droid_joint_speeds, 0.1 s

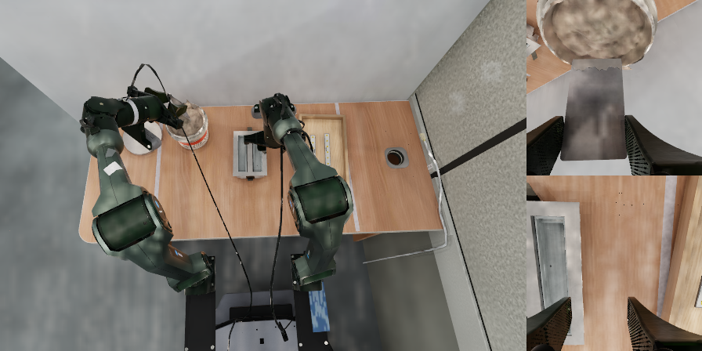R joints 14 105 -76 -2 67 15, 339 -67 79, 1 0 -100, 1 -100 0, 44. L joints 25 99 -79 -51 61 -95, 421 197 201, 58 -46 -67, 62 78 0, 49. Camera -12 -22 850, 33 -1 -94, -3 -100 1

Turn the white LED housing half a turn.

[0.40, 0.32, -0.27, 0.00, -0.03, 0.31, 0.56, 0.00, 0.00, 0.00, 0.00, 0.00, 0.00, 0.91]
